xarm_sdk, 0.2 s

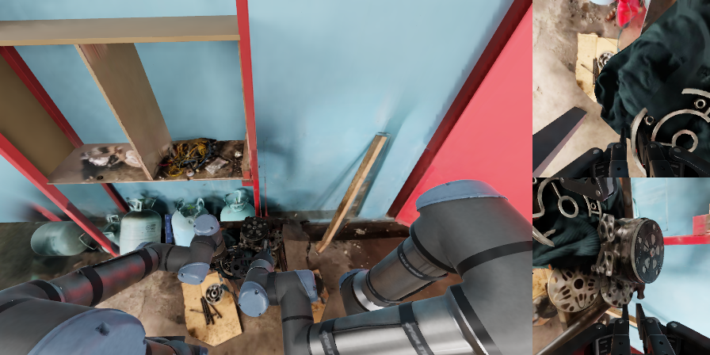R 332 -41 130, 76 -12 -64, 64 -10 77, 13. L 312 149 29, 0 0 -100, 46 -89 0, 18. Camera -63 -44 917, 70 0 -71, -2 -100 -2
right.set_servo_cartesian([331.9, -40.6, 130.0, 130.0, 0.1, 81.0])
right.set_gripper_position(124)
left.set_servo_cartesian([312.1, 149.2, 29.3, -179.9, -0.2, 27.4])
left.set_gripper_position(172)

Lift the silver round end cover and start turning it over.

right.set_servo_cartesian([331.9, -40.7, 130.0, 130.1, 0.1, 81.1])
right.set_gripper_position(129)
left.set_servo_cartesian([312.1, 149.2, 27.1, -179.9, -0.2, 27.4])
left.set_gripper_position(0)
